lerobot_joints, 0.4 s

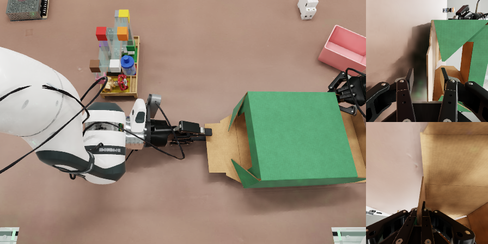R joints 39 18 -46 -145 77 116 17, 410 -411 77, 3 74 -67, -100 -4 -9, 4. L joints -58 40 6 -123 -143 115 79, 315 -79 53, 6 -97 -24, -4 -24 97, 44. Camera 20 -6 834, 40 -1 -92, -1 -100 1
{"right_j1.pos": 39.3, "right_j2.pos": 17.6, "right_j3.pos": -45.6, "right_j4.pos": -145.0, "right_j5.pos": 76.8, "right_j6.pos": 116.5, "right_j7.pos": 16.7, "right_grip.pos": 5, "left_j1.pos": -57.9, "left_j2.pos": 40.3, "left_j3.pos": 6.4, "left_j4.pos": -123.4, "left_j5.pos": -143.5, "left_j6.pos": 114.6, "left_j7.pos": 79.3, "left_grip.pos": 50}

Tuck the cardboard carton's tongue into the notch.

{"right_j1.pos": 39.3, "right_j2.pos": 17.6, "right_j3.pos": -45.6, "right_j4.pos": -145.0, "right_j5.pos": 76.8, "right_j6.pos": 116.5, "right_j7.pos": 16.7, "right_grip.pos": 0, "left_j1.pos": -57.9, "left_j2.pos": 40.3, "left_j3.pos": 6.3, "left_j4.pos": -123.5, "left_j5.pos": -144.1, "left_j6.pos": 113.6, "left_j7.pos": 79.6, "left_grip.pos": 0}
